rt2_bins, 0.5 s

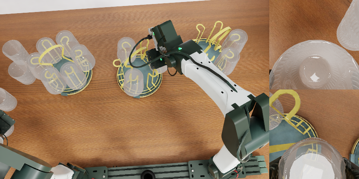R 415 -71 158, 49 12 -86, 32 -95 5, 67. L 201 558 75, 39 42 -82, 72 -69 0, 93. Camera 15 32 903, 34 0 -94, -6 -100 -2

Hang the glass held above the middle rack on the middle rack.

0 128 130 129 128 128 128 184 127 128 127 128 129 129 1
